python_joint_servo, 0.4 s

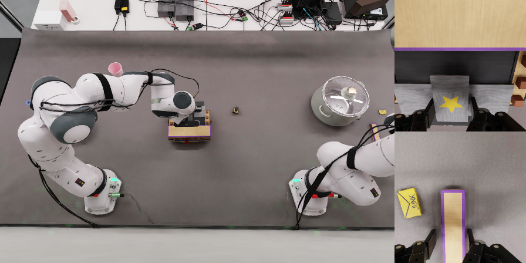R joints -59 15 -8 -146 5 161 111, 176 -944 14, 0 0 -100, 3 100 0, 48. L joints -32 17 -20 -131 44 152 90, 369 86 97, 31 -2 -95, -3 100 -3, 53. Camera -154 26 1214, 34 1 -94, 1 -100 -1
right.servo_j([-1.024, 0.262, -0.138, -2.543, 0.090, 2.805, 1.943])
right.gripper.move(0.048)
left.servo_j([-0.557, 0.288, -0.348, -2.280, 0.766, 2.659, 1.566])
left.gripper.move(0.053)

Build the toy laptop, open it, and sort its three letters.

right.servo_j([-1.022, 0.249, -0.140, -2.554, 0.087, 2.805, 1.946])
right.gripper.move(0.000)
left.servo_j([-0.556, 0.291, -0.345, -2.279, 0.770, 2.670, 1.562])
left.gripper.move(0.064)
